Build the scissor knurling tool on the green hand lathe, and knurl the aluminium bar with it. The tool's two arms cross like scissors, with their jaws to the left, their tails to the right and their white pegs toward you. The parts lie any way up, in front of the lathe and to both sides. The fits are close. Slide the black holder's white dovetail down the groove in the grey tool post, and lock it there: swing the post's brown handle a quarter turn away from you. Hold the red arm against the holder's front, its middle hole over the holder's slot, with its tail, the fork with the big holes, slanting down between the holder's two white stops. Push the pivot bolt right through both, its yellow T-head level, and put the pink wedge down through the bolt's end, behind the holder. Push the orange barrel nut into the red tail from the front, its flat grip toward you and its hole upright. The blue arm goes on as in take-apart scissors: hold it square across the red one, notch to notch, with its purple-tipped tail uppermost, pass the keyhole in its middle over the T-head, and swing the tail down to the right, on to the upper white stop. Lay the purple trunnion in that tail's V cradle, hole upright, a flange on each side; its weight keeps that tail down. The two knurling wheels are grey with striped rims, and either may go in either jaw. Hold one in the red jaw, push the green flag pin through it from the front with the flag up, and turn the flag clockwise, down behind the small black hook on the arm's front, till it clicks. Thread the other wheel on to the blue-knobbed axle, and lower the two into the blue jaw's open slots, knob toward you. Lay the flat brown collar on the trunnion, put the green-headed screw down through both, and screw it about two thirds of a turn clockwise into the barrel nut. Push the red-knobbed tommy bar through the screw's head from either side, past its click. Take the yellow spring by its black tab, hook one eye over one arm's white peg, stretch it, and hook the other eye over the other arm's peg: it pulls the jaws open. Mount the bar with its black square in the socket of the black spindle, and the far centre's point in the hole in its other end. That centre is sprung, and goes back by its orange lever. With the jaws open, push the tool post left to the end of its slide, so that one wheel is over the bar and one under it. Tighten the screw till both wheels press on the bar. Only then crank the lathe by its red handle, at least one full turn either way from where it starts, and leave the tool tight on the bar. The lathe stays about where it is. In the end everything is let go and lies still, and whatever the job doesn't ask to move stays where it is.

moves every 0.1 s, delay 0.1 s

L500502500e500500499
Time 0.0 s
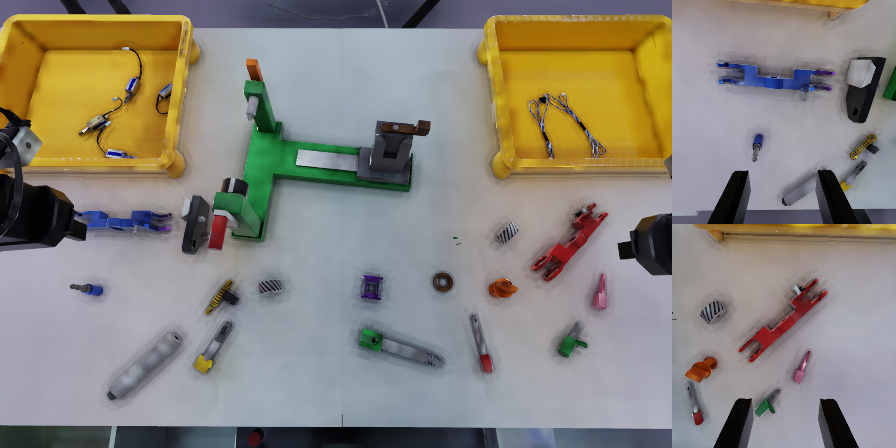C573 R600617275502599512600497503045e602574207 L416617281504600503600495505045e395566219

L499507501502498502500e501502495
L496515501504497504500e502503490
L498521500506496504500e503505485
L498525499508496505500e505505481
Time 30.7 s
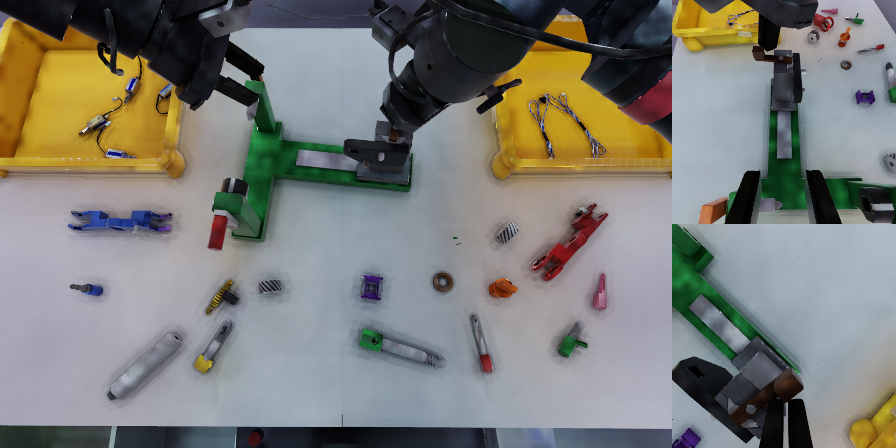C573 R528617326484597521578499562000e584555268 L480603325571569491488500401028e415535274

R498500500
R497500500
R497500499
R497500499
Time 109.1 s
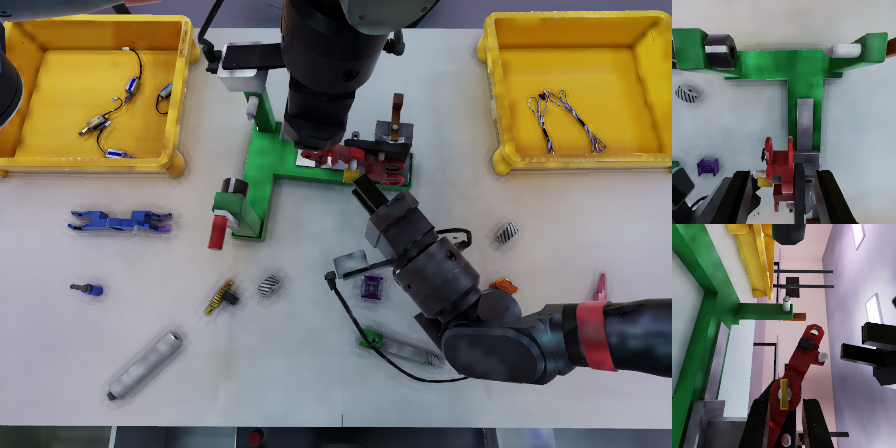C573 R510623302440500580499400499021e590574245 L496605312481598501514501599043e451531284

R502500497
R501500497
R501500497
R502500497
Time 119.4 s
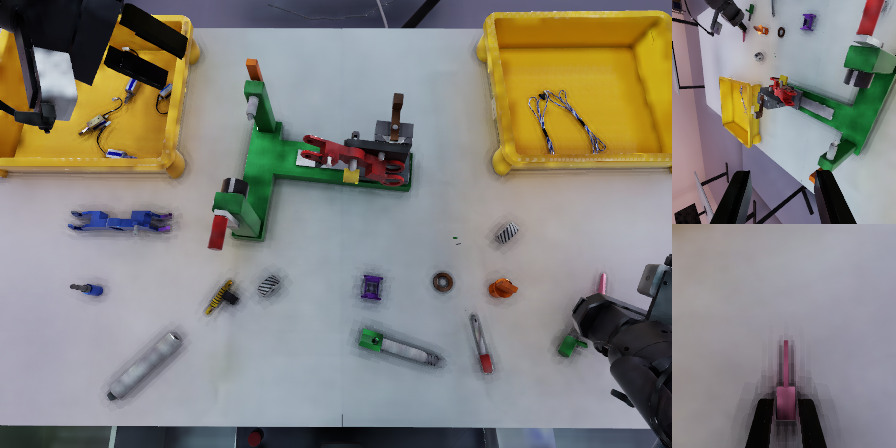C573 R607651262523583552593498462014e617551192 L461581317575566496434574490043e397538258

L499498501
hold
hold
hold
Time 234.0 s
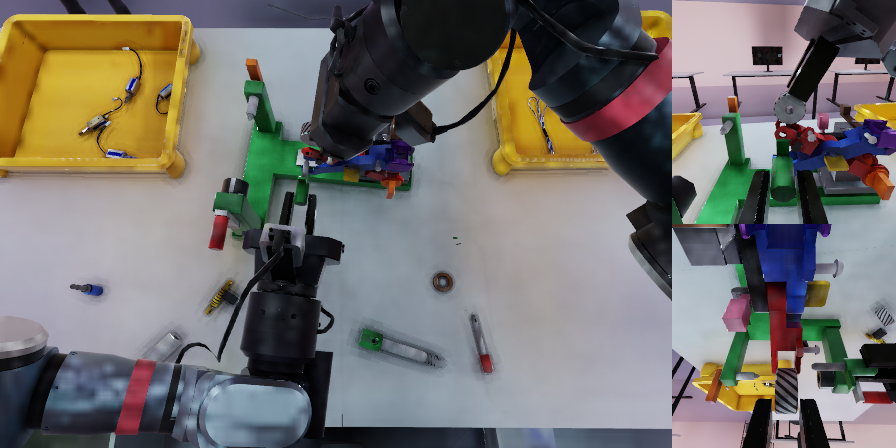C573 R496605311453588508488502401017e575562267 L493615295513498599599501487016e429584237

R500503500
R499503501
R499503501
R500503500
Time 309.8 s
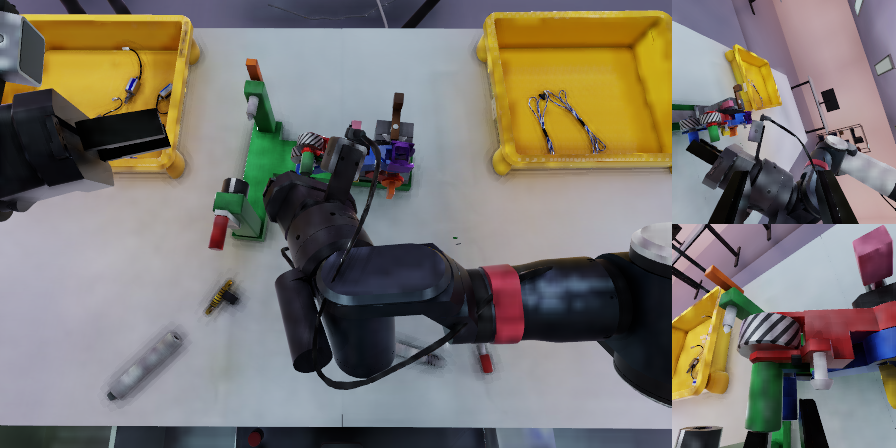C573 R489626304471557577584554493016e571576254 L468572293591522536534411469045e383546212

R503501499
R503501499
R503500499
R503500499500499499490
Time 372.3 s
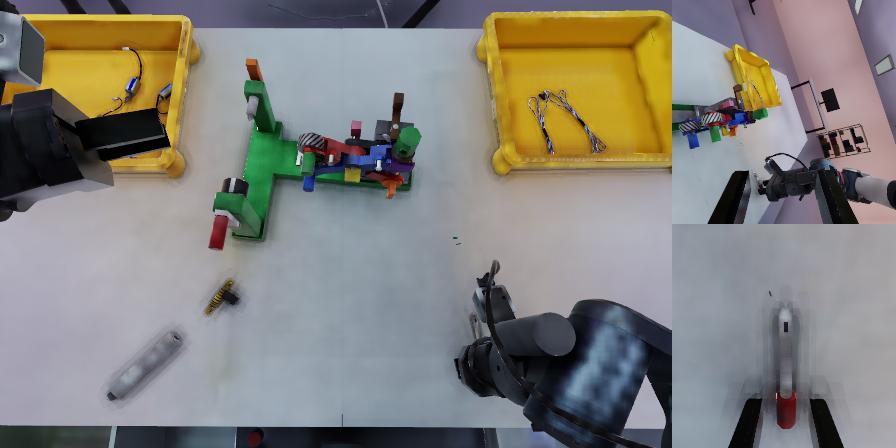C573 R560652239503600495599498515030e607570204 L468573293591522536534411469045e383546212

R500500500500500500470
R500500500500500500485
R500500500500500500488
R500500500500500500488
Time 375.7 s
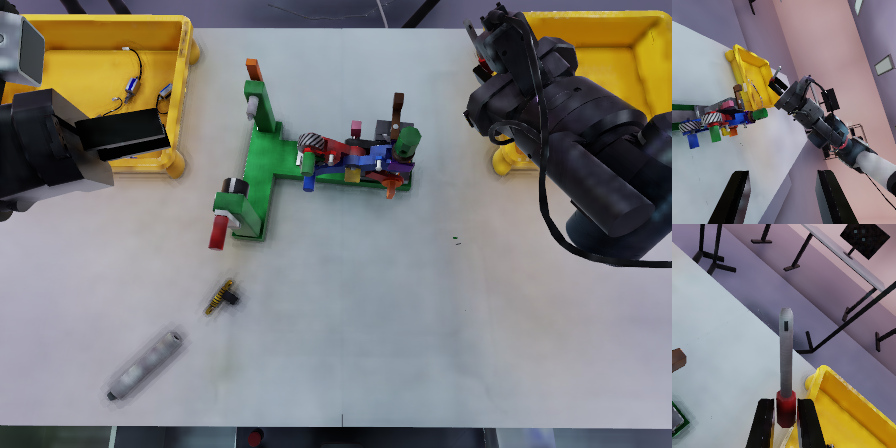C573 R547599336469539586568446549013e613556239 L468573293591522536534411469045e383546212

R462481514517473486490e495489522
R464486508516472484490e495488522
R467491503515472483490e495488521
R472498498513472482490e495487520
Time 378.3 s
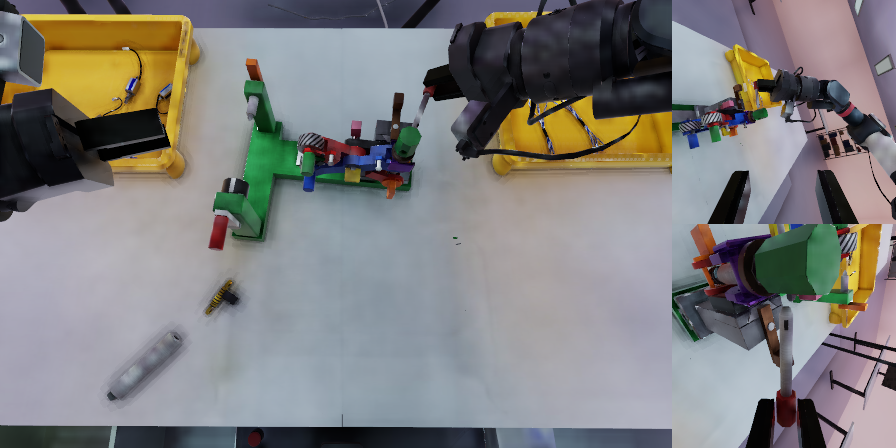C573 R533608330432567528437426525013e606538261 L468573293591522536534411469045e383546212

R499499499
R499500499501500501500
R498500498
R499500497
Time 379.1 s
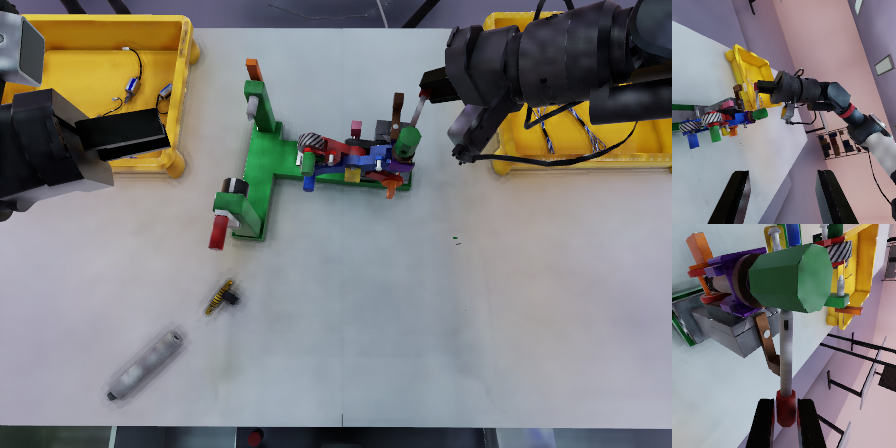C573 R532608328431566529438425524013e607538260 L468573293591522536534411469045e383546212

R500501497
R499501497
R500501497
R500501497
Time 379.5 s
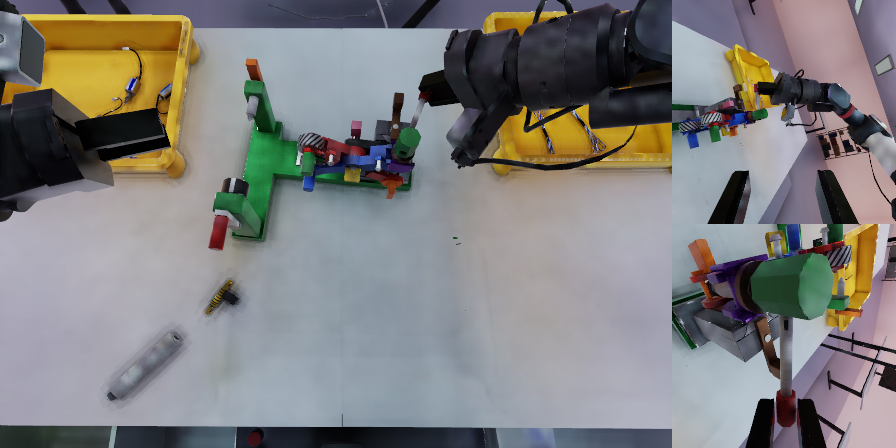C573 R532608327431567529438425524013e607538260 L468573293591522536534411469045e383546212

R500501497
R499501497
R499501497
R499501497
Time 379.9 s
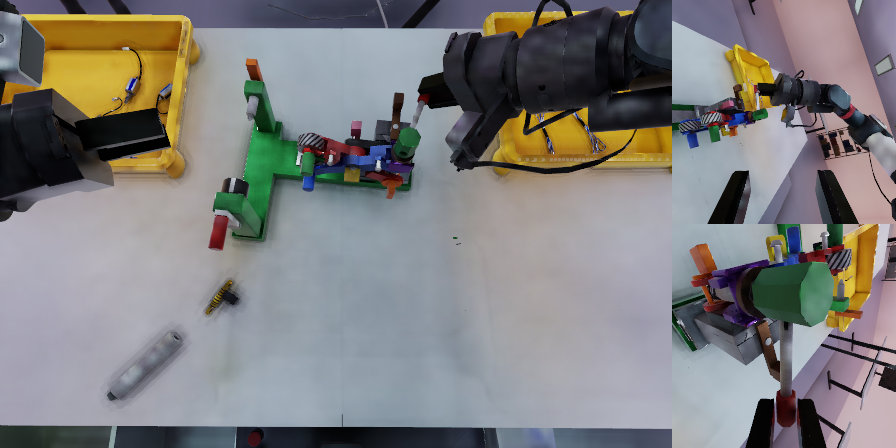C573 R532608327431567529438425524013e608537260 L468573293591522536534411469045e383546212

R500500497
R500500497
R499500497
R499500497
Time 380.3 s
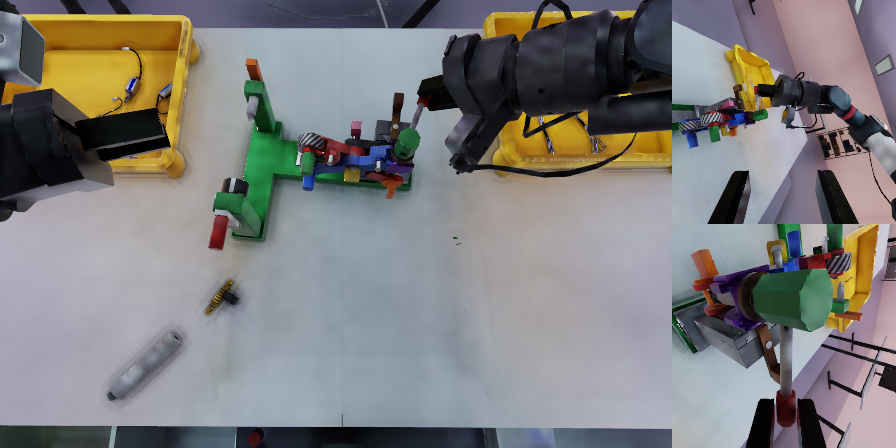C573 R531608326431567529438425524013e608537259 L468573293591522536534411469045e383546212

R499500496
R499500497
R498501497
R499500497
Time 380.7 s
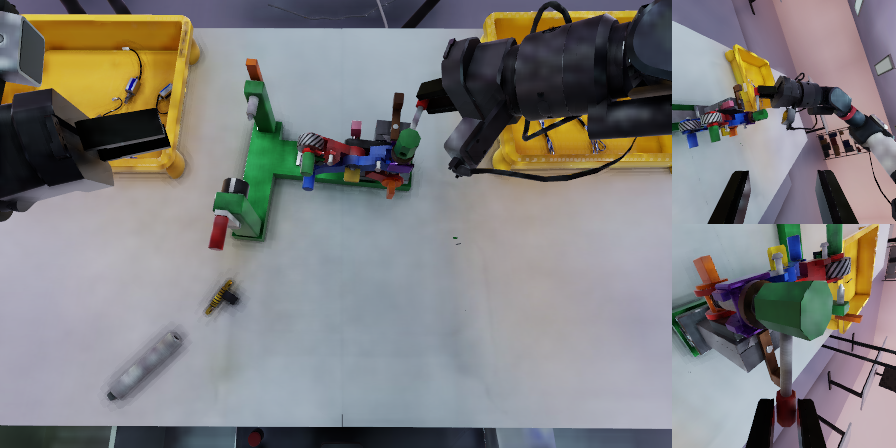C573 R531608325431567529438425524013e609537259 L468573293591522536534411469045e383546212

R499500496
R499500497
R499500497
R499500497
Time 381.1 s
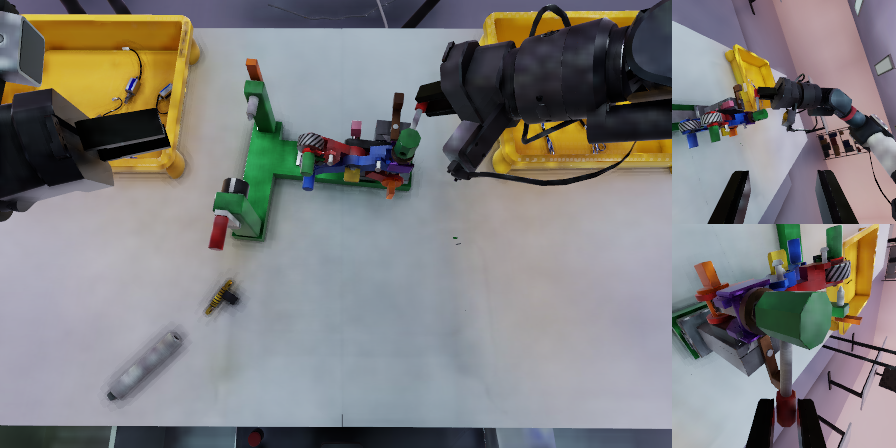C573 R531608324431567529438425525013e609536259 L468573293591522536534411469045e383546212

R499500497
R499500498
R499500497
R499500497
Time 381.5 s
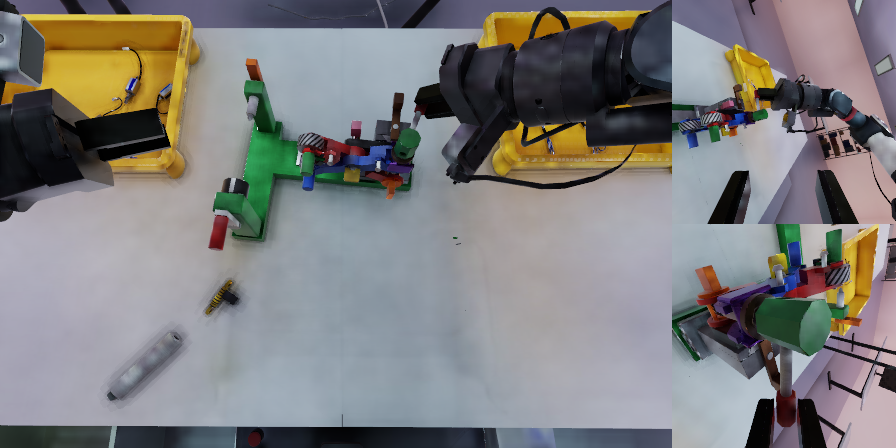C573 R530608323431567529438425524014e609536259 L468573293591522536534411469045e383546212

R498500497
R499500498
R499500497
R498500496
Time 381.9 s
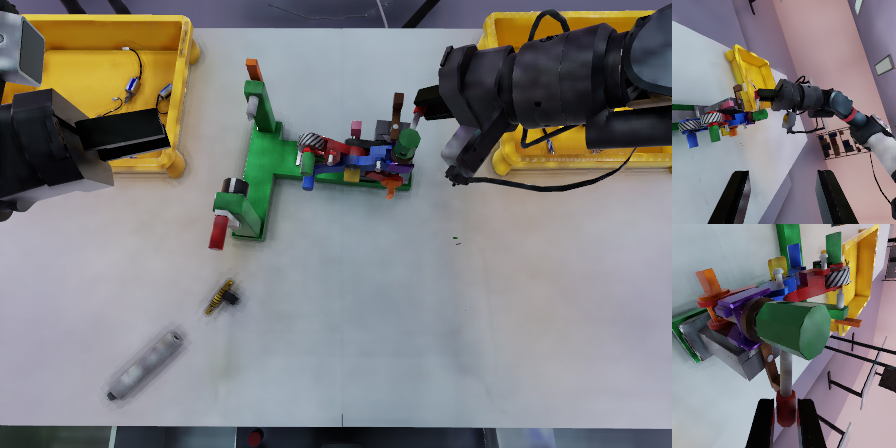C573 R530608322431567529438425524013e609535258 L468573293591522536534411469045e383546212

R498500497
R498500497
R499500496
R498500496
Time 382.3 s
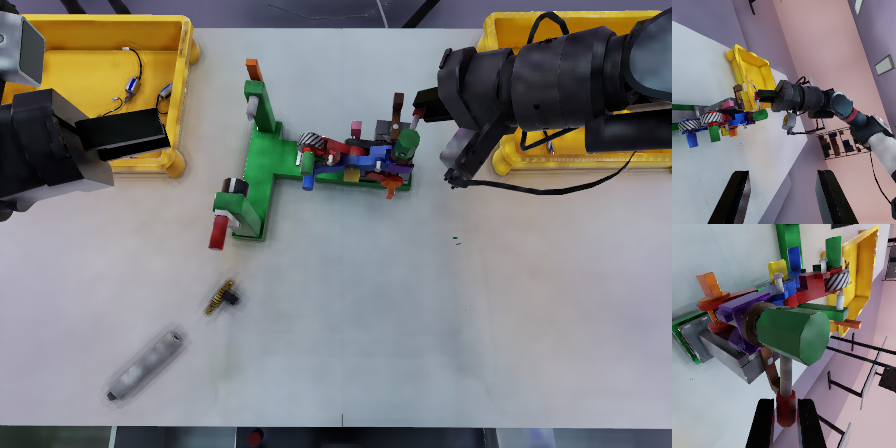C573 R530608321431567529438425524013e610535258 L468573293591522536534411469045e383546212

R499500497
R499500497
R498500496
R498500496
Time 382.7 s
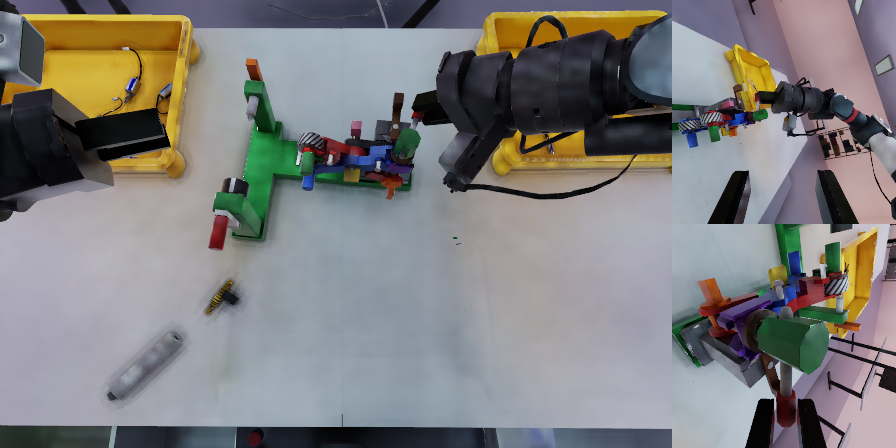C573 R529608320431567529438425524013e610535258 L468573293591522536534411469045e383546212

R498500496
R499500497
R499500497
R499500497
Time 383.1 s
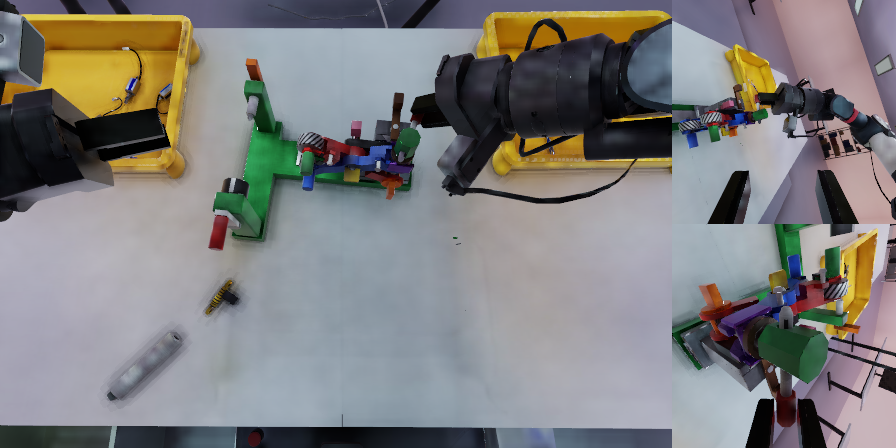C573 R529608319431567529438425525013e610534258 L468573293591522536534411469045e383546212

R499500497
R499500497
R499500498
R499500498
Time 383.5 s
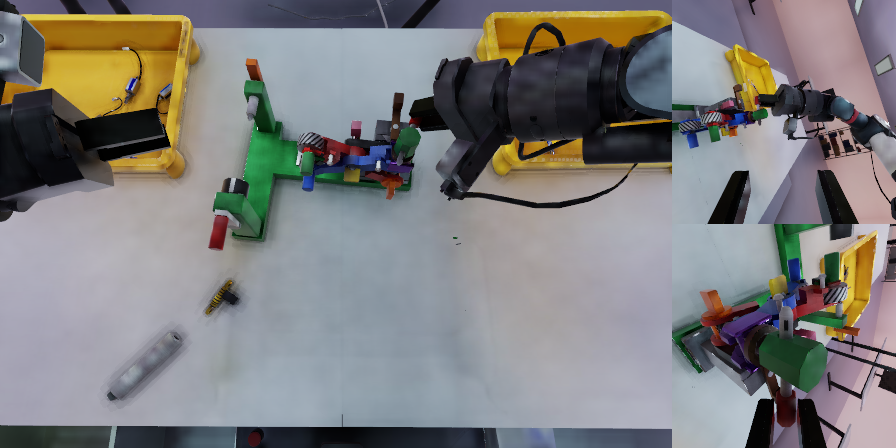C573 R528608318431567529438425524014e610534258 L468573293591522536534411469045e383546212

R499500497
R499500497
R499500497
R499500497
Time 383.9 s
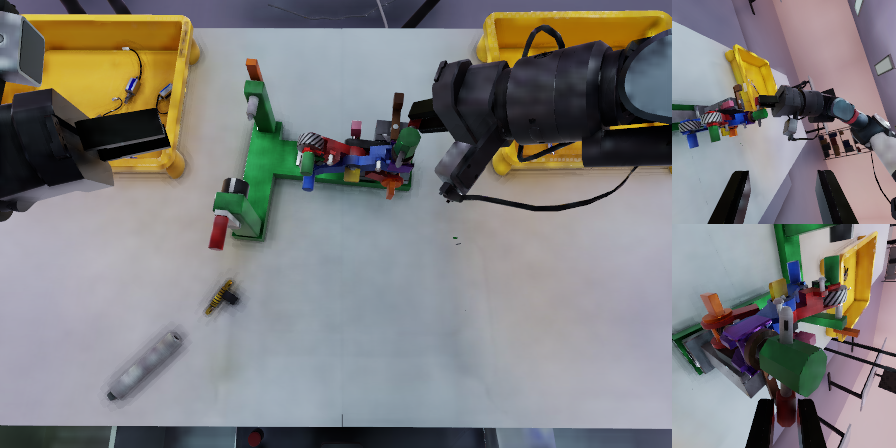C573 R528608317431567529438425524014e610534258 L468573293591522536534411469045e383546212

R499500497
R499500497
R499500497
R499500497
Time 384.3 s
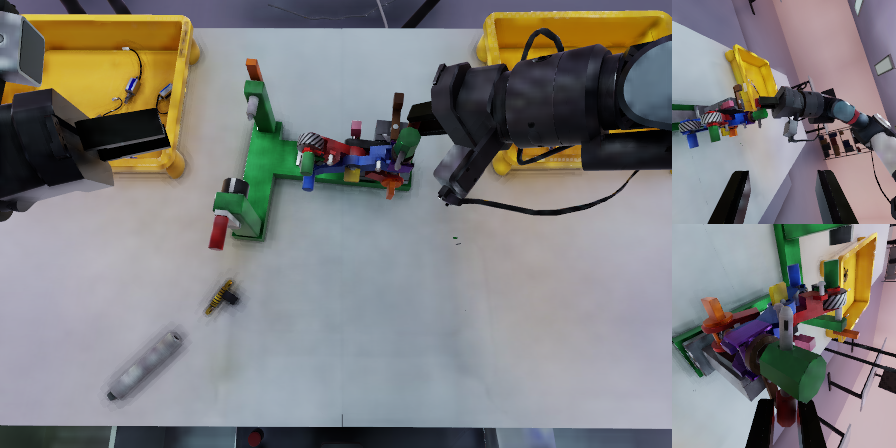C573 R528608316431567529438425524014e611533258 L468573293591522536534411469045e383546212

R499500497
R499500497
R499500497
R499500497
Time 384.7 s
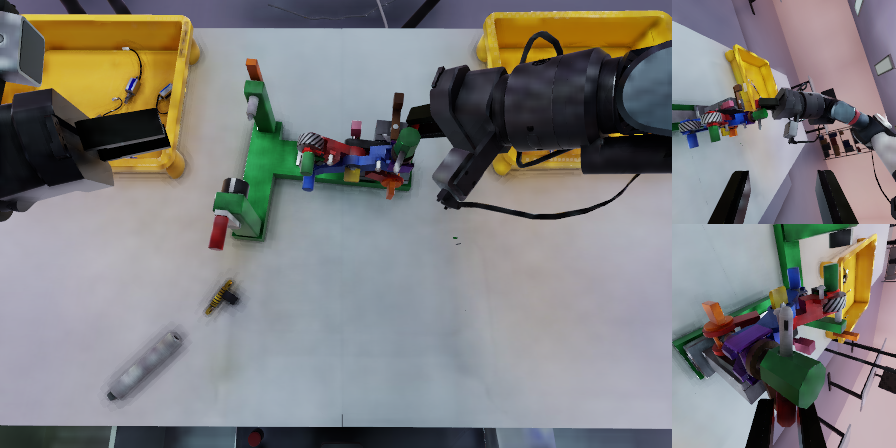C573 R527608315431567529438425524014e611533258 L468573293591522536534411469045e383546212

R500500498
hold
hold
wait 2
R500500499499499500516
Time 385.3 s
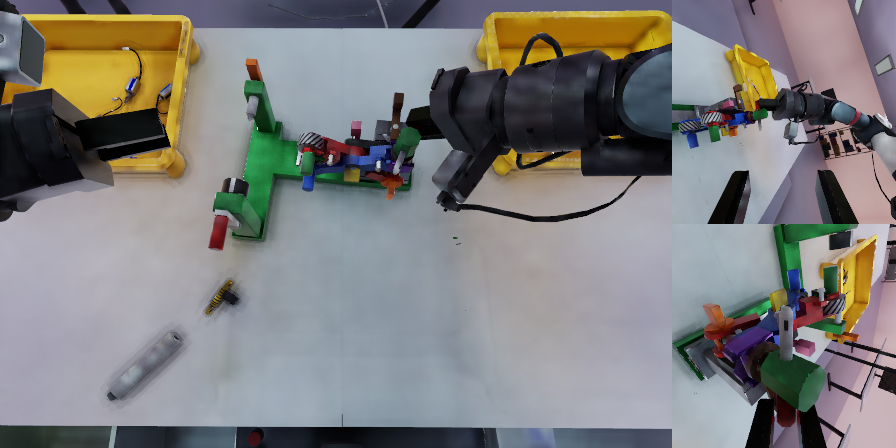C573 R527608315431567529438425524014e611532258 L468573293591522536534411469045e383546212

R500500499499499500516
R500500501500500500510
hold
hold
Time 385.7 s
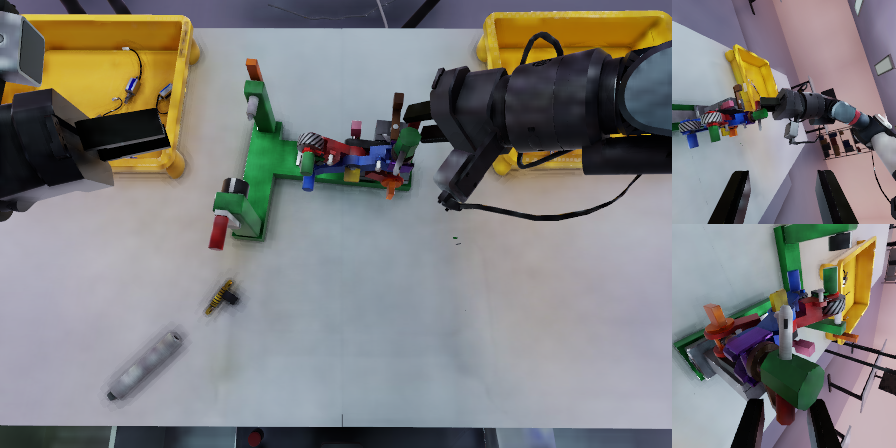C573 R527608315431567528438426524029e611532257 L468573293591522536534411469045e383546212

hold
hold
R506477497
R513455495
R510467500
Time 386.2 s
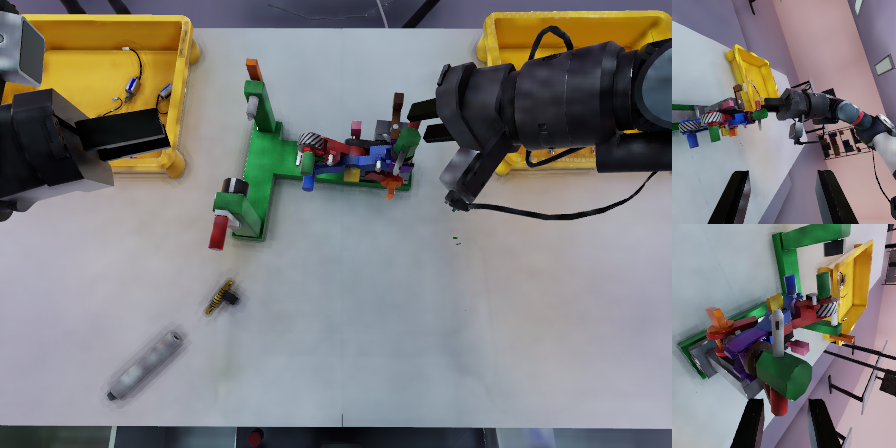C573 R530599313431567527438426525029e613529256 L468573293591522536534411469045e383546212

R503490501
hold
hold
hold
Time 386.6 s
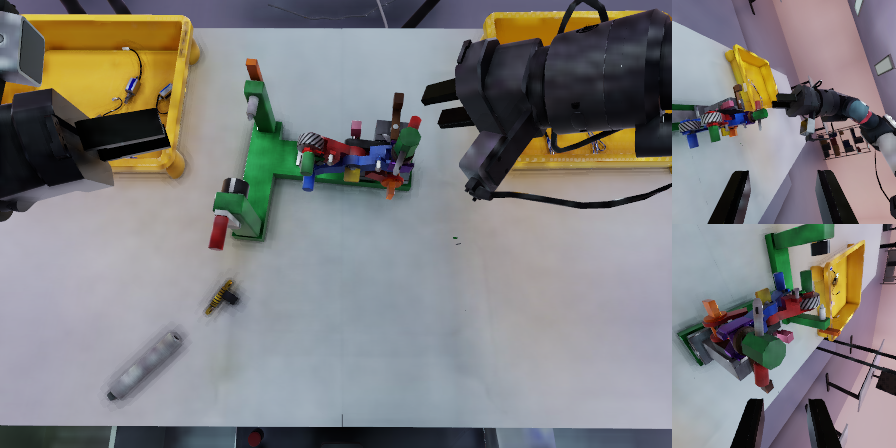C573 R530597314431567528438426524029e614525254 L468572293591522536534411469045e383546213

hold
L501500499499500499500e500501500
L503501497497501499500e500501502
L506503493494503499500e500501504
L509504490491505498500e501502506
L510506487489506498500e501502507
L510508486487506499500e501501508
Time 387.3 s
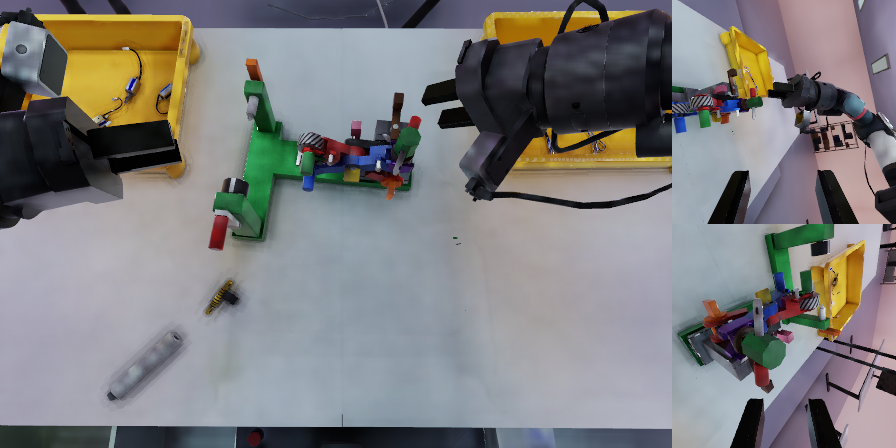C573 R530597314431567528438426524029e615525254 L471574289593523529530407477045e383546214

L511509483484507500500e501501510
L512510481482507501500e501501511
L511512479481508502500e501501512
L509512476480509503500e501501513
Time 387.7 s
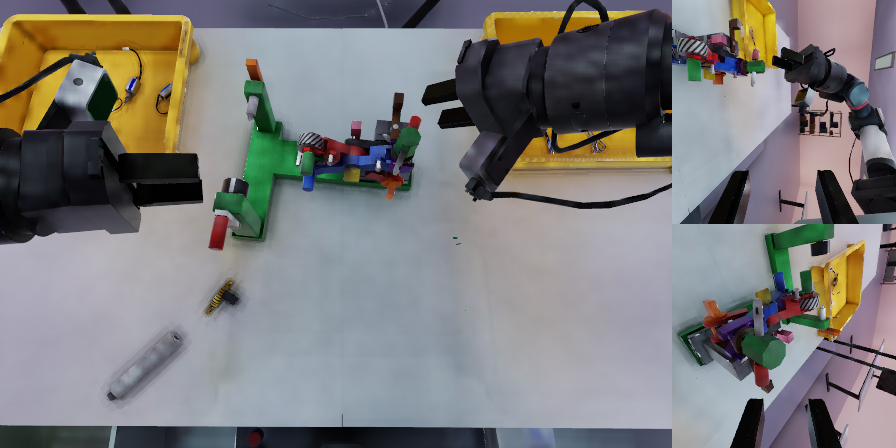C573 R530597314431567528438426524029e615525254 L476578281595528512528404499045e384547218

L507513476478508505500e502501513
L505515476477507507500e502501514
L502516476477507509500e502500514
L499516476478507510500e502499515
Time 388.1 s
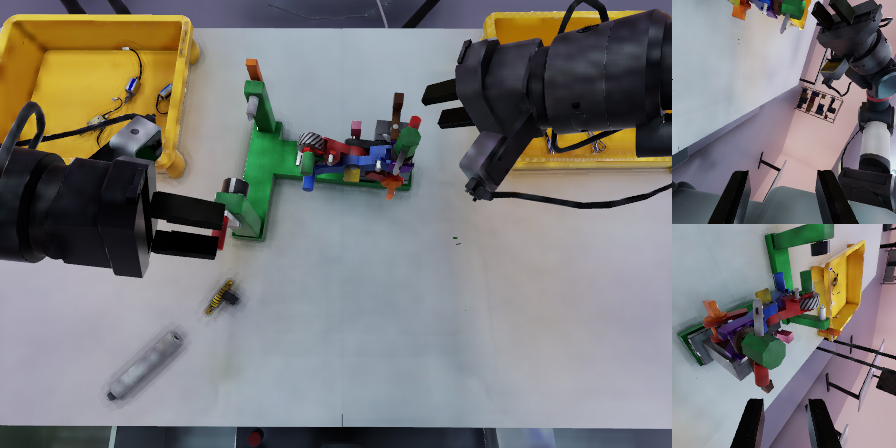C573 R530597314431567528438426524029e615525254 L479584270593536490538412528045e384547224

L497515476478506512500e502498514
L494516477478505514500e502498514
L491516479480504515500e502498513
L489515481481503517500e502498512
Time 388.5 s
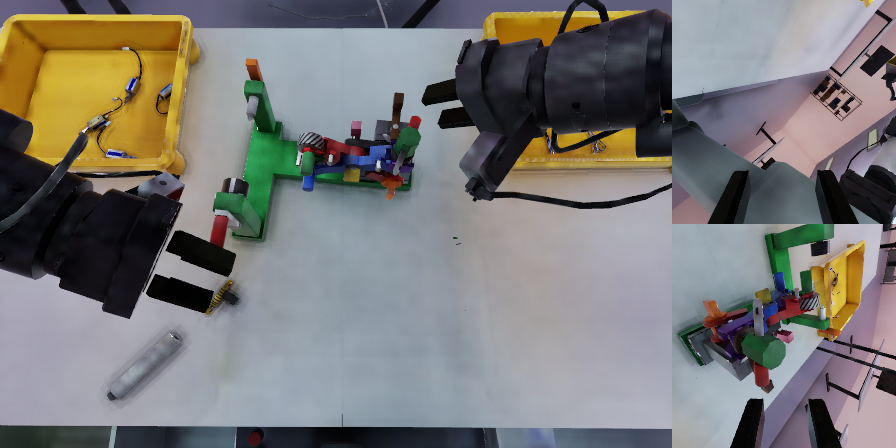C573 R530597314431567528438426524029e615525254 L477590260583546469555434551045e385547230

L487514483483502517500e502497512
L486512486485502517500e502497512
L485512487486501517500e502497511
L486510490488500516500e502497509
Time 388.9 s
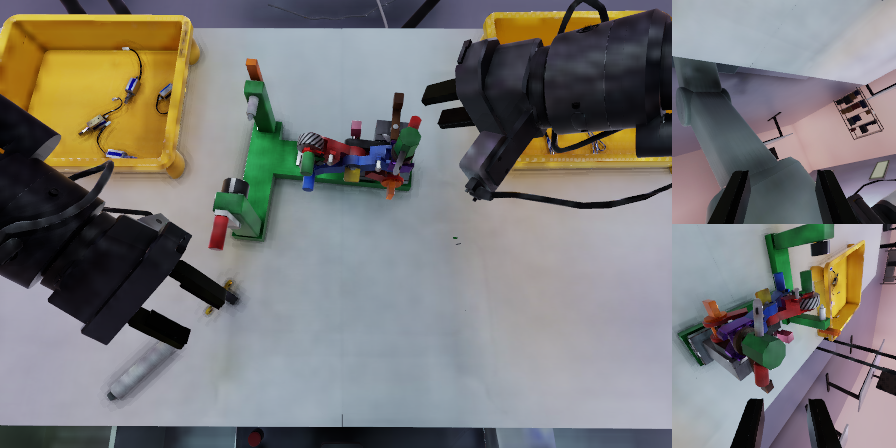C573 R530597314431567528438426524029e615525254 L472596252569555453570466563045e386546234

L486509491490500515500e502497508
L487507494492500512500e501497507
L489505496494500510500e501498505
L492504497496499508500e501498504
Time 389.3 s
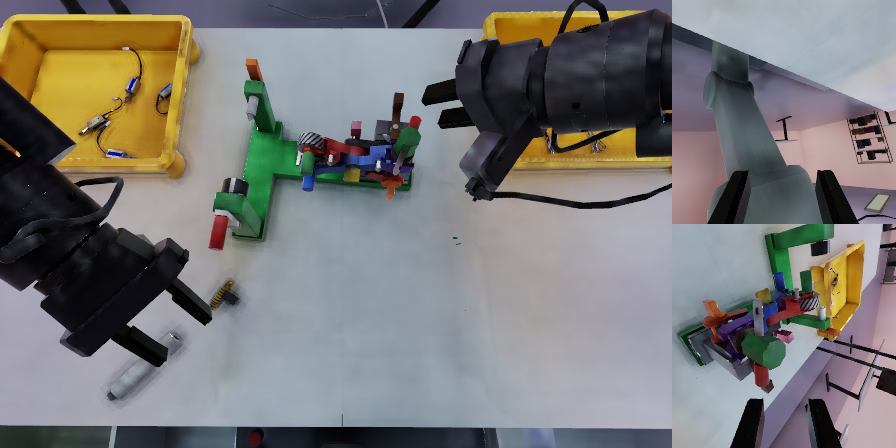C573 R530597314431567528438426524029e615525254 L466600248556561444575492566045e387545238

L496502499498500504500e500499502
L498501499e500500501
hold
hold
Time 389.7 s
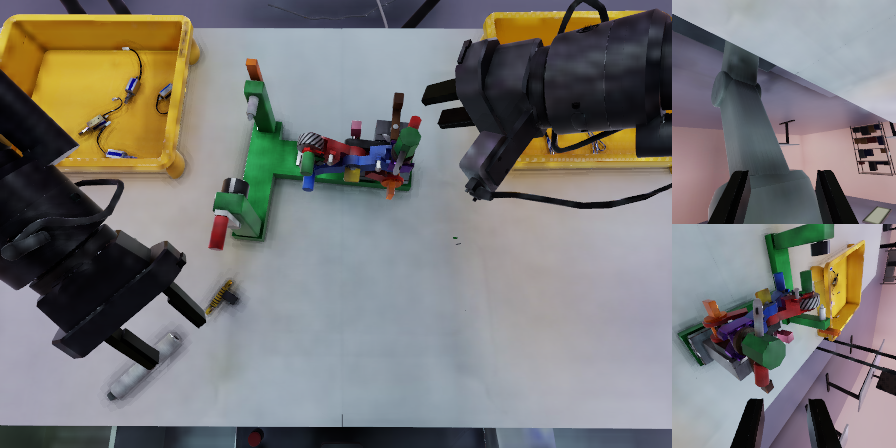C573 R530597314431567528438426524029e615525254 L465600248554562443575495566045e387545239

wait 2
L500502499499499501500e501501500
L501505497498500503500e502503502
L502509494497500505500e504507504
L504512492496501506500e507510506
L505516489495502509500e509512509
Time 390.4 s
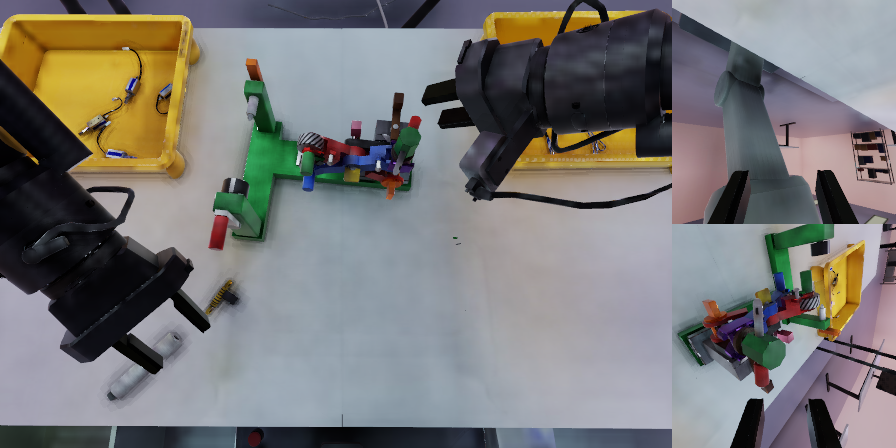C573 R530597314431567528438426524029e615525254 L465603246550563441575502567045e389547240

L506519488495502511500e512514511
L506521486495502513500e514515513
L506523484495503515500e517516515
L506524484497504517500e520517517
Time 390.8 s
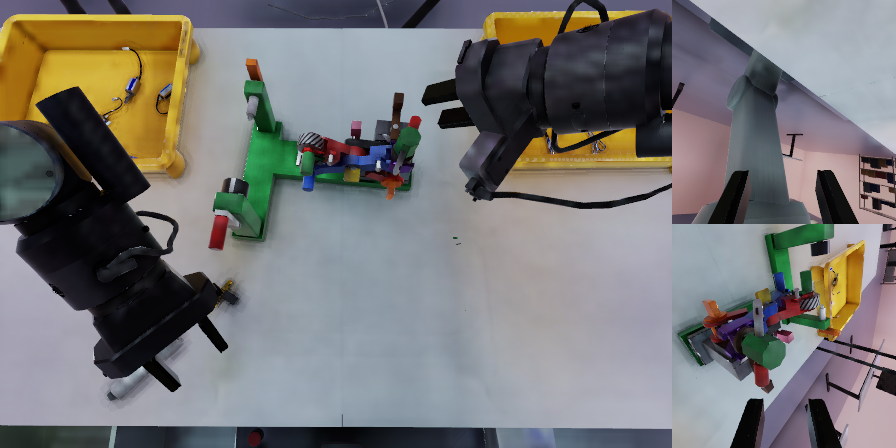C573 R530597314431567528438426524029e615525254 L467612240536567435574522564045e394553244

L505526485499504519500e523516518
L503526486501505520500e525515520
L501526488504506521500e528514521
L500525492507506521500e530512521
